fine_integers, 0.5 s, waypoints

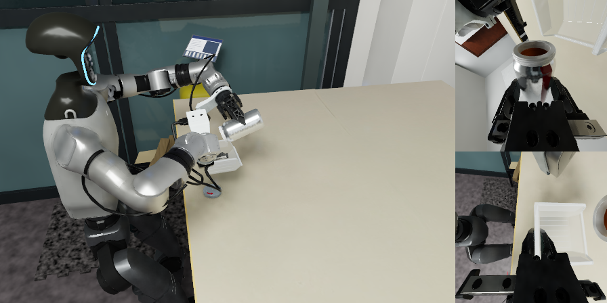R 275 -12 110, 3 71 -70, 100 3 7, 8. L 388 -6 195, 35 -87 -36, 34 47 -81, 52. Camera 184 -802 689, 16 80 -57, 98 -19 0
27452,-1180,11040,-17148,-18271,-7951,831,38758,-559,19494,1544,22414,-13937,5245

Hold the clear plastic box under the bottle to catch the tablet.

27445,-1167,11041,-17145,-18274,-7938,0,37041,-1295,20593,5831,19750,-13412,1153
